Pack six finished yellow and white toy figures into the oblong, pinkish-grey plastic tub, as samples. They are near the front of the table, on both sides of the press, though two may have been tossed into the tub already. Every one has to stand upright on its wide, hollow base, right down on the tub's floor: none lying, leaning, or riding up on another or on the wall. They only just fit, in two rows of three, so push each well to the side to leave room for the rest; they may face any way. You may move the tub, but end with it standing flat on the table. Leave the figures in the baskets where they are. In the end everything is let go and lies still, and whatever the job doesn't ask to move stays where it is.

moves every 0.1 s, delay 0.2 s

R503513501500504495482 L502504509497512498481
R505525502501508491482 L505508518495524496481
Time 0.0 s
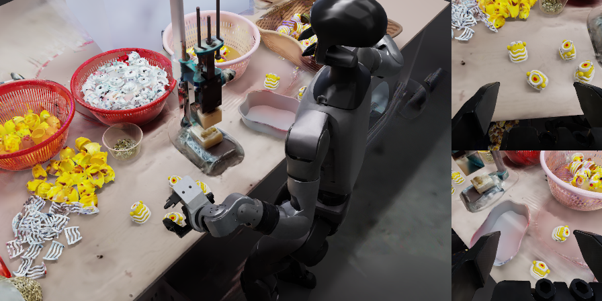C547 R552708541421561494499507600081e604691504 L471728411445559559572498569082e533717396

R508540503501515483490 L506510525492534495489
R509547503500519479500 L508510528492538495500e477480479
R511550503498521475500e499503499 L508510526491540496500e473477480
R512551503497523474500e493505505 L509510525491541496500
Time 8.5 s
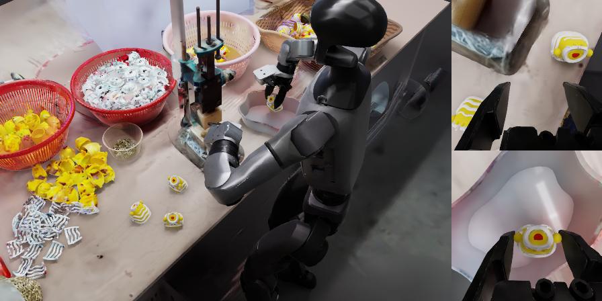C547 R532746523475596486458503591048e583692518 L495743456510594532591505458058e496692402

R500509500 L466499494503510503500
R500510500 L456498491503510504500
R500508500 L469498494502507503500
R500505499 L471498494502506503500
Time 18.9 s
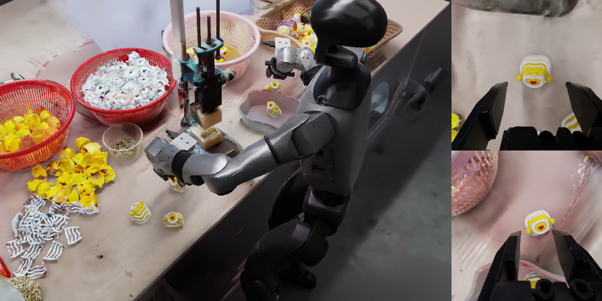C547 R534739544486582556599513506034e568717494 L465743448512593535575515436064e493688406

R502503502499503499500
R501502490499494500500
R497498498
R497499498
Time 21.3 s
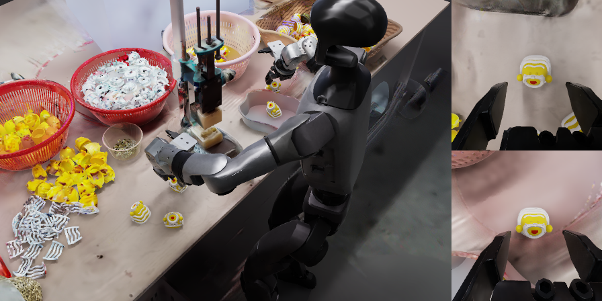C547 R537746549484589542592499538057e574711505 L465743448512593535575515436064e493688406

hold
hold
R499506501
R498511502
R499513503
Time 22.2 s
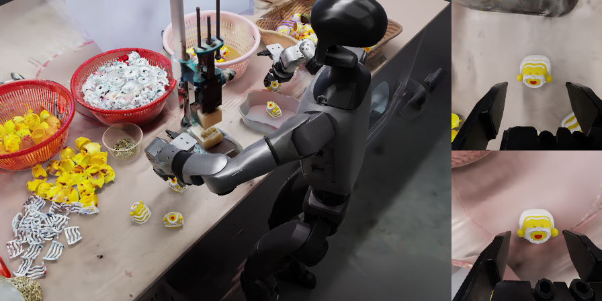C547 R536749550482589542593501538057e574710505 L465743448512593535575515436064e493688406

R502508502
R502508502
R502507502
R502505501501500499477
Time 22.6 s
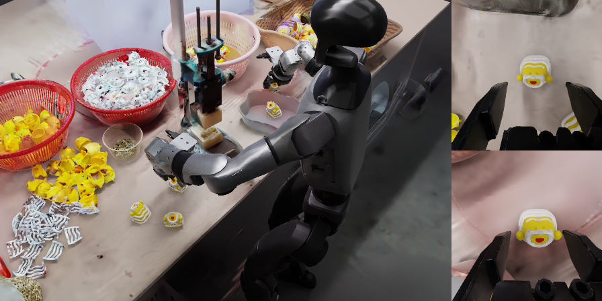C547 R535752551482589542593501538057e574710505 L465743448512593535575515436064e493688406

R502503501501500499477
R502502500501500499487
R502502500500500498487
R502502499500500498487
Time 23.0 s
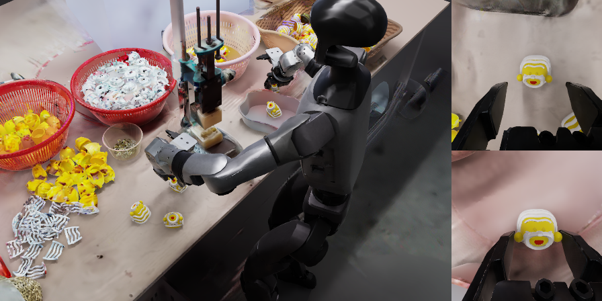C547 R535753551482589542593501537048e574710505 L465743448512593535575515436064e493688406

R502502499
R502502499
R502502499
R502501499
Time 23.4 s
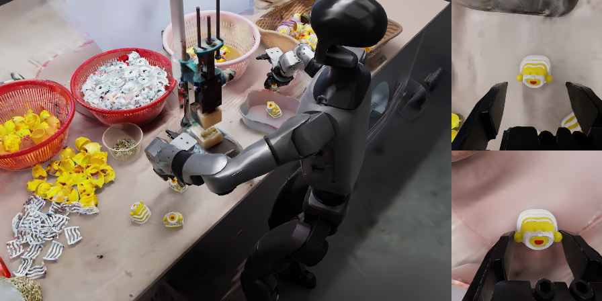C547 R535753551483589542593500537048e574710505 L465743448512593535575515436064e493688406

R502501499
R501489499
R501476499
R498457497501498503490
R495444496504495505490
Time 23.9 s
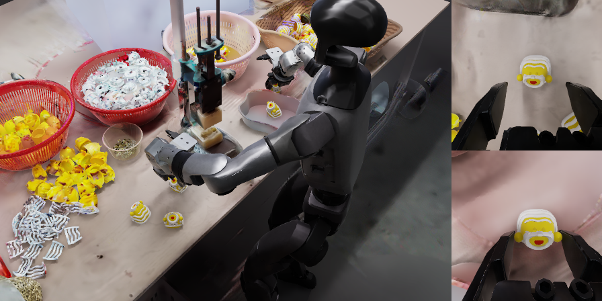C547 R537752551486589543593497537048e574710505 L465743448512593535575515436064e493688406

R495452484510485509490
R495464474514476512490e536501488
R497478466515470512490e548501480
R491482463513466513490
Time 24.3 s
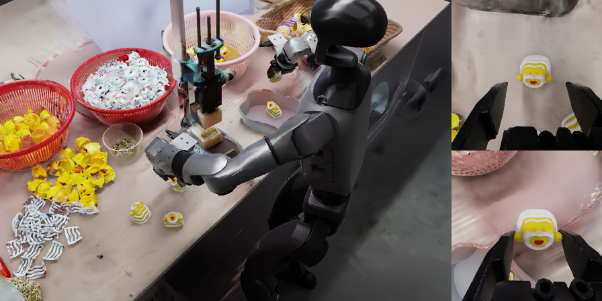C547 R537738548478586546589498546048e575710505 L465743448512593535575515436064e493688406

R490490461506465508490
R496494463501465501490
R497498463496467493490e526470517
R498502461492470489490e515469524
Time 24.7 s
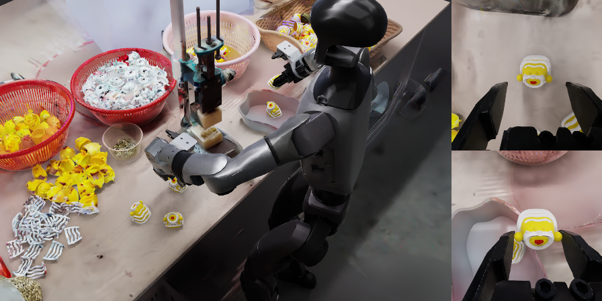C547 R538735535452578540565500576048e590708499 L465743448512593535575515436064e493688406

R497504462491475489490
R499506464490481489490
R501505478494490493490
R501502489496496497490e501491507
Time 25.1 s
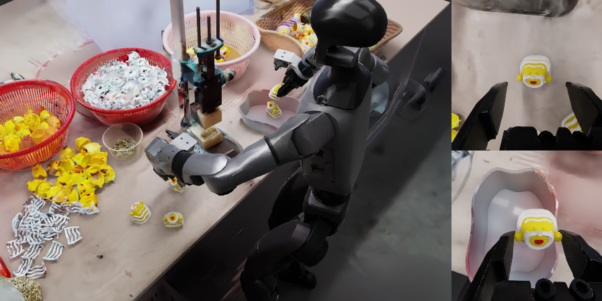C547 R538735523453586519534498594048e596699506 L465743448512593535575515436064e493688406

R501501496e503493503
R498498499
R496498498
R498498499
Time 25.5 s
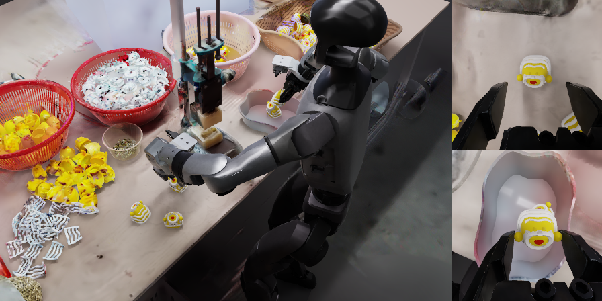C547 R539736519458590514528499596048e596697508 L465743448512593535575515436064e493688406

R499498500
hold
hold
hold
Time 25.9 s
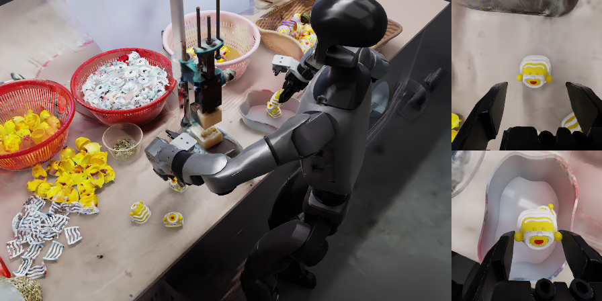C547 R538736519456589512528501596048e596697508 L465743448512593535575515436064e493688406

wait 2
R493500504
R486500507500499499490
R477505510
R474510511e478492519
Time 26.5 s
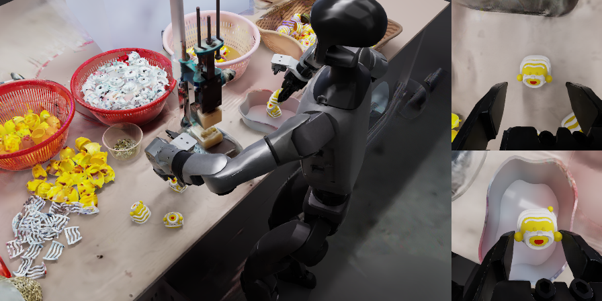C547 R537735520456589512528501596048e594696509 L465743448512593535575515436064e493688406

R475520513e479495515
R479525512
R484522507
R492520505
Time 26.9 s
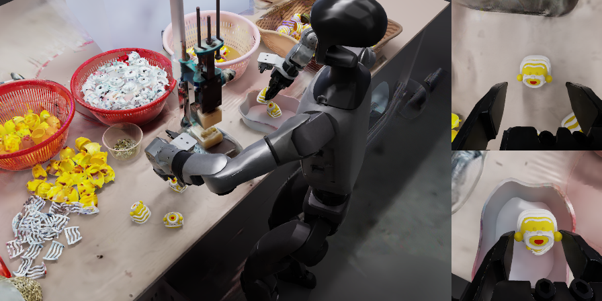C547 R528738524456589512527501596048e587695515 L465743448512593535575515436064e493688406

R496519504
R496517503
R496513503
R496510503
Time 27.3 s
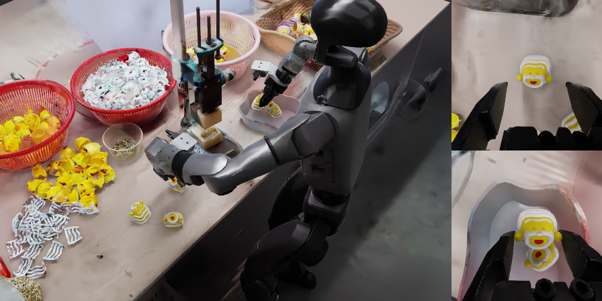C547 R525746525458590511528501596048e584697515 L465743448512593535575515436064e493688406

R496508502
R497507502
R497506502
R498504502
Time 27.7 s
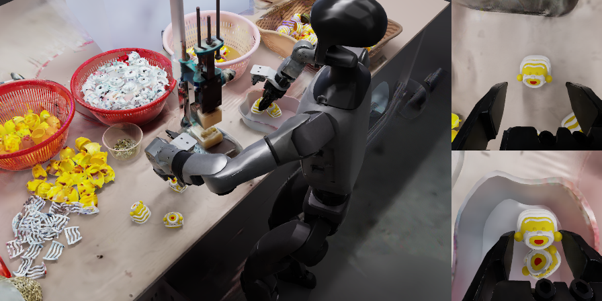C547 R525750525458590511528501596048e583698514 L465743448512593535575515436064e493688406

R498504502
R498503503
R498503502501499500514
R498501502501498500507
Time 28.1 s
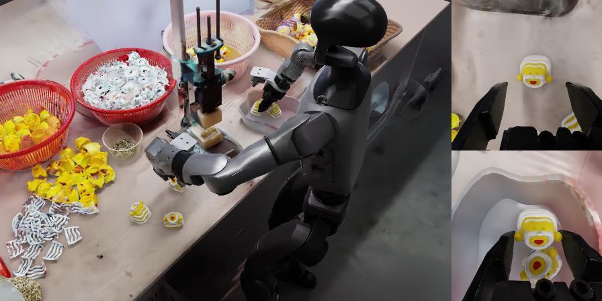C547 R525752526458590511528501596048e583699514 L465743448512593535575515436064e493688406

R497499501
R497499502
R497498502
R498498501
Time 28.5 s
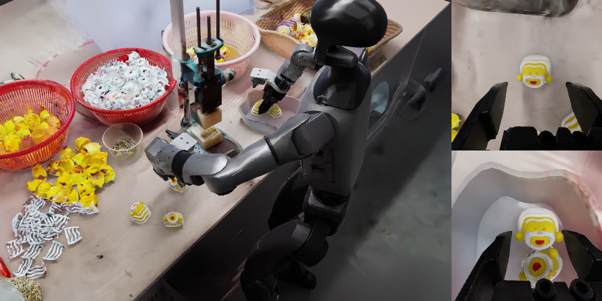C547 R525753526458590511527501596055e583699514 L465743448512593535575515436064e493688406

R498498501
R498499501
hold
hold
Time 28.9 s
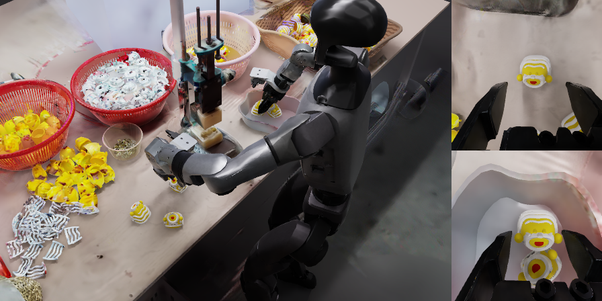C547 R525752526458590511527501596055e583699514 L465743448512593535575515436064e493688406

hold
hold
R500486499
R500472500
R504466484500494504509
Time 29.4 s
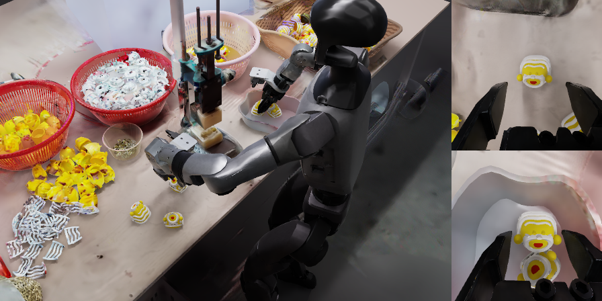C547 R524752527458590512527500596055e583698514 L465743448512593535575515436065e493688406

R507470468500488507509
R510482452501479512505
R508490446501473516500
R504495445501468517500
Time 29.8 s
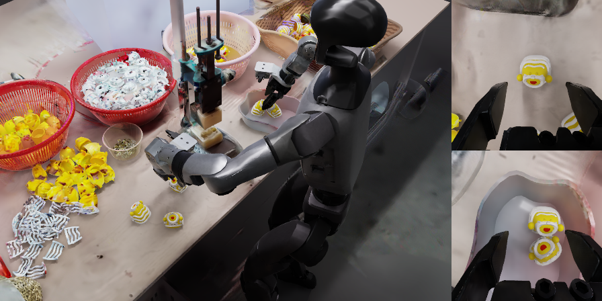C547 R527743520454588507518501598063e588695514 L465743448512593535575515436065e493688406

R499495445501466517500
R493498443499464513500
R491501442498464508500
R487504442499463501500
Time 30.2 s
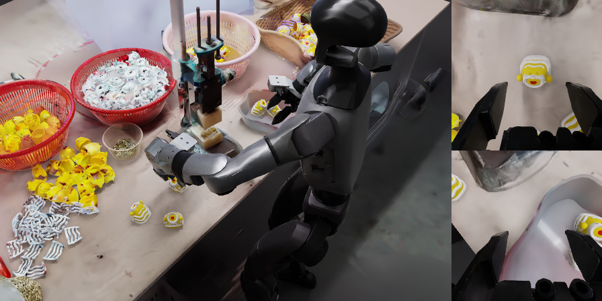C547 R530742502440579488482501598063e597691510 L465743448512593535575515436065e493688406

R488508442501464496500
R488511444504466490500
R490514445506467486500
R490515450509470485500
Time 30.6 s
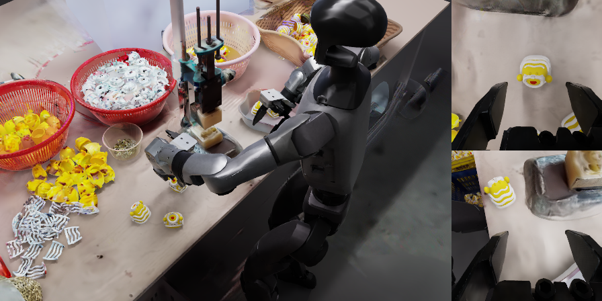C547 R521741484445575463441497581063e585695514 L465743448512593535575515436065e493688406

R490517455511473484500
R491517466511480486500
R491515474510485489500
R497512489506492493500
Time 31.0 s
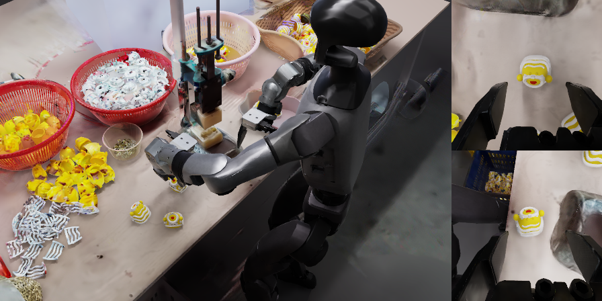C547 R513742466469584455415498553063e559701514 L465743448512593535575515436065e493688406

R500507496503497496500
R502504501
hold
hold
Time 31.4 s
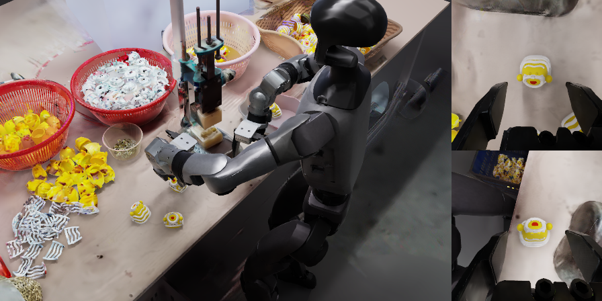C547 R512745462480589458411501545063e548701510 L465743448512593535575515436065e493688406

hold
hold
hold
hold
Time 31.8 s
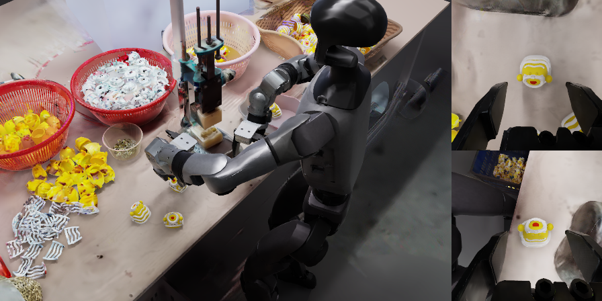C547 R512745462481589458411501545063e548701510 L465743448512593535575515436065e493688406

hold
R498507498500499500500 L499507501492500500500
R497515496 L497513503483500500500
R496519495499498501500 L497520502480500500500
R497519495 L496522496481499500500
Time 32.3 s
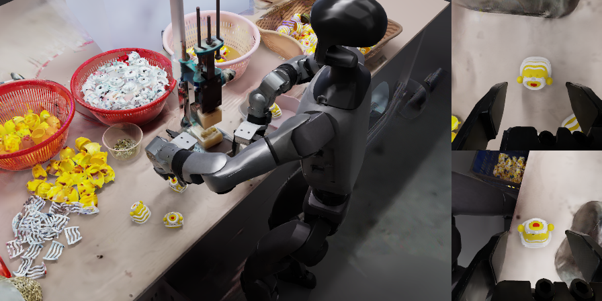C547 R511747461481589459410501544063e547701509 L465744450513594532575512435065e493688408

R499515496 L497519493488499501500
R499512497 L497515494494499501500
R500506498 L497508494
R500503499 L499505497
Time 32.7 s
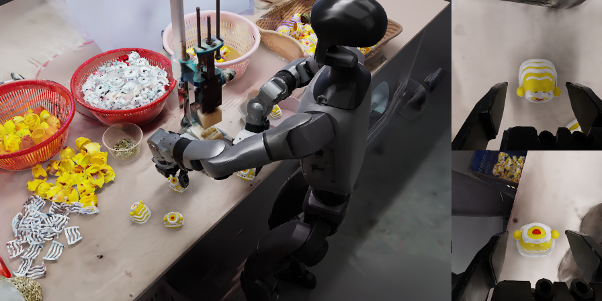C547 R511752460481589458410501543063e548703508 L465750451513598515575500434065e493690418

L499502497
L499502497
R501500499500500500471 L500502498498501501470
R501501499500500500471 L500502498498501501470
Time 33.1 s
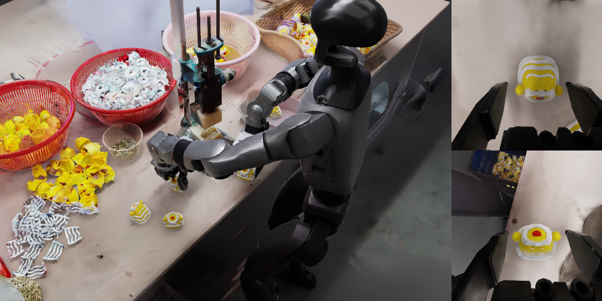C547 R510754460481589458410501543063e548703508 L464752451513598515576500435065e493691419

R501501499500500500483 L500501499499501500482
R500501499500500500487 L500501499499500500487
R501500499500500500487 L500501499499500500487
R501500500500500500487 L500501499499500500487
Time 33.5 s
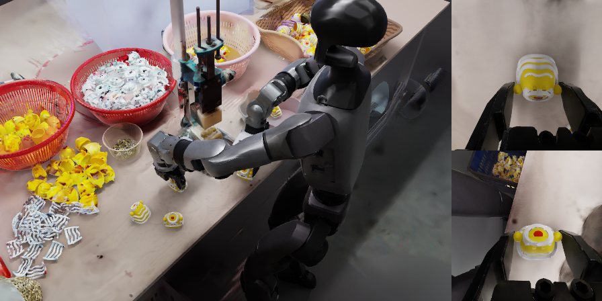C547 R510754460481589458410501543048e548703508 L464752450512598514575500434049e493691419

hold
hold
hold
hold
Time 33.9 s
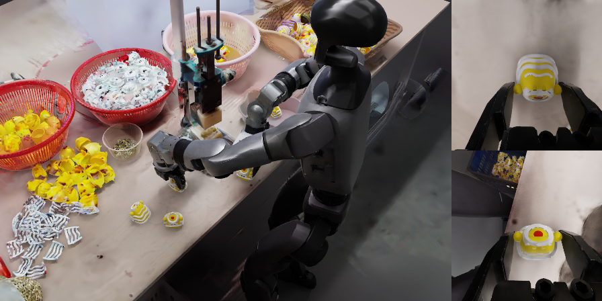C547 R510754460481589458410501543048e548703508 L464752450512598513575500434049e493691419

R500486500 L500487499
R500472500 L500474499
R509458509 L518470491501496500490
R518453518 L537474487502491500490
R533465534 L555483482503486500490
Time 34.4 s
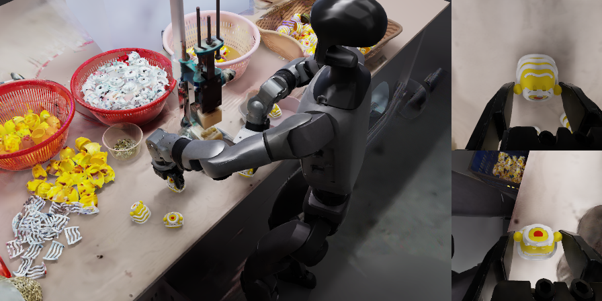C547 R511748460481589458410501543048e548701509 L464748448511599511576499435049e493689415

R543478539 L565490488503485500490
R547490548499499499490 L566494501502483500490
R542489543497497502490 L565494515502482501490
R534490548498497503490 L558497532501482501490e502540530
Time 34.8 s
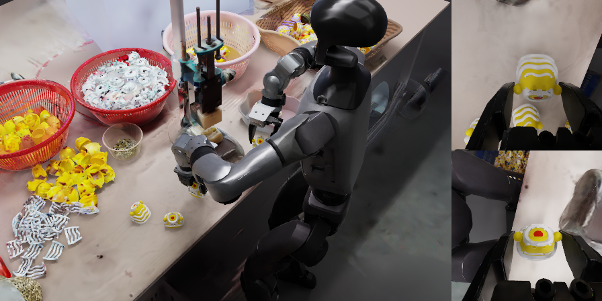C547 R524740475482590461411502546048e561692519 L482744439509599511586498449049e496686399

R527490551498496505490 L549500537501483499490e501540546
R510492534498497506490 L525498526500486503490
R508492538499497506490 L517507513497489502490
R512494548499498504490 L522516513496492500490e499504527
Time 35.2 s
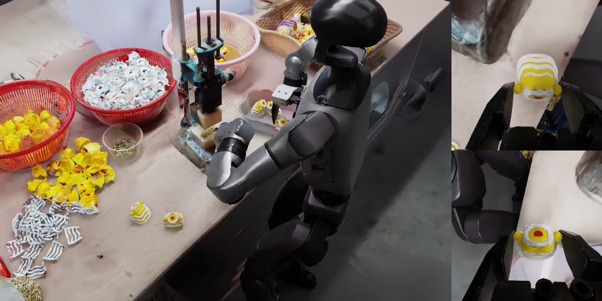C547 R539738492484590459411505546048e582673523 L502744452506598517593500464049e497697407

R520496564 L525520513498495496490
R517495562 L514520504499497496490
R514495553 L503512501500499498514
R513496545 L502506502501500499511
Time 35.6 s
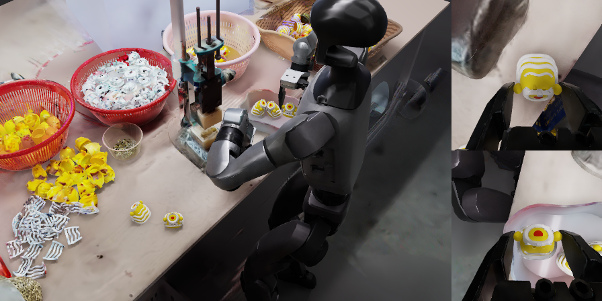C547 R544737507482588457410504544048e585665521 L507750456503599513596501473049e496698416

R508497526 L501500504502500500507
R504498515 L502499504e496493501
R501497508 L502498504e496493501
R500498507 L505499502501500497500
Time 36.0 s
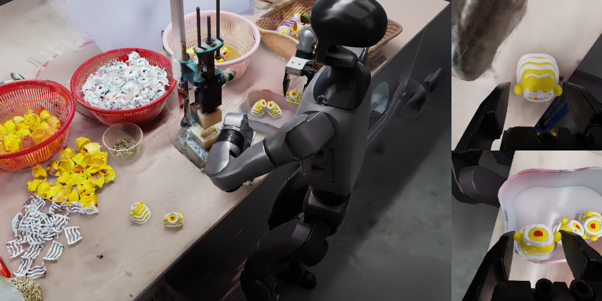C547 R548737519481588456410502543048e586667521 L507752456502599512596501473058e496698416

R500498506 L504500501
R499498506
R499498505 L499499502
R500498504
